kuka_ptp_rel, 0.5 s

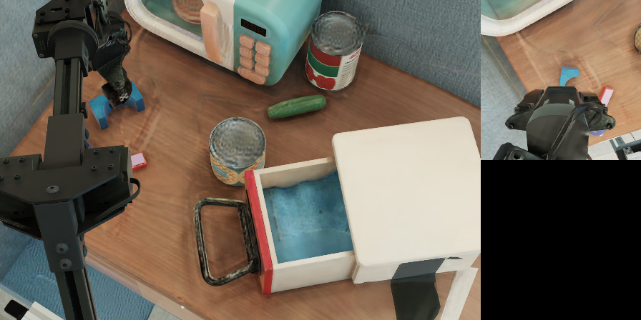R joints 39 33 -13 -1 66 60, 320 264 61, 2 1 -100, -37 -93 -2, 49. Camera 4 -131 853, 36 23 -90, 54 -84 0

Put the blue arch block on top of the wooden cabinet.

PTP_REL {A1 0.01, A2 0.09, A3 -0.30, A4 -0.04, A5 -0.02, A6 0.19}
